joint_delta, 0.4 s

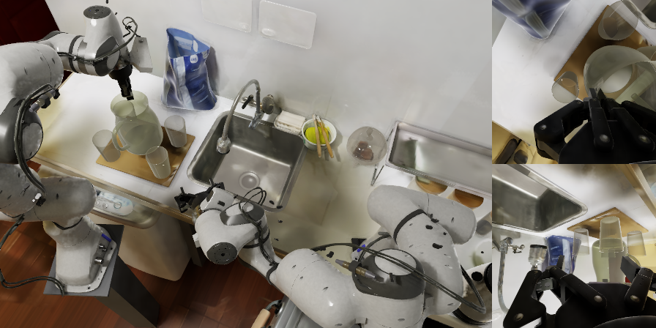R joints -16 -61 104 -134 -7 167 90, 151 119 165, 80 32 -50, -38 93 0, 89. L joints 6 -17 -20 -142 -5 129 -119, 441 368 243, 6 1 -100, -95 -30 -6, 6. Camera -428 -56 1222, 53 2 -85, 4 -100 0

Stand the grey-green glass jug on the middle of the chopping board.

L507527486482517544480494
